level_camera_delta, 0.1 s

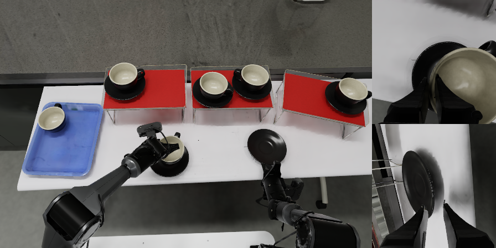R 337 892 302, 13 59 79, -10 81 -58, 22. L -76 838 345, -3 94 35, 96 -7 25, 8. Camera 936, 3 88 48, 100 -3 0

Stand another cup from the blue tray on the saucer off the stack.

R500500500500500500501 L493523497499499501492
